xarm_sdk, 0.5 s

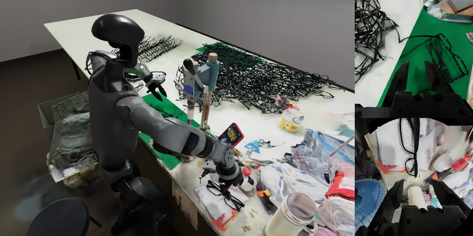R 181 -401 78, 21 -29 -93, 97 18 17, 59. L 266 163 82, 32 -59 -74, -91 -40 -8, 33. Camera -157 -570 665, 43 62 -65, 82 -57 0
right.set_servo_cartesian([180.7, -401.0, 78.4, 169.9, 18.5, 97.2])
right.set_gripper_position(610)
left.set_servo_cartesian([266.1, 163.2, 81.7, -174.2, -42.0, -70.4])
left.set_gripper_position(341)

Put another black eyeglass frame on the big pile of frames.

right.set_servo_cartesian([180.8, -401.1, 78.4, 170.0, 18.5, 97.2])
right.set_gripper_position(620)
left.set_servo_cartesian([176.5, 140.4, 80.5, -208.2, -42.5, -31.0])
left.set_gripper_position(356)
